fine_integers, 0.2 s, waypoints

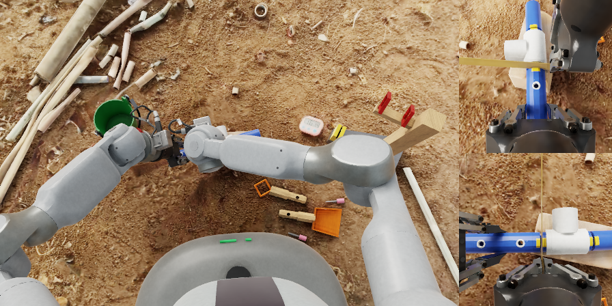R 447 68 100, 17 -2 -98, 23 -97 6, 2. L 461 136 94, 17 -45 -87, -97 -24 -6, 32. Camera 148 25 1255, 26 0 -97, -2 -100 0
44707,6835,10004,30662,3711,2626,192,46084,13608,9405,22021,-17517,6218,3190

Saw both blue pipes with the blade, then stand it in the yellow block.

44032,6684,9480,30664,3850,3751,0,46029,13592,9493,22605,-18940,8826,0
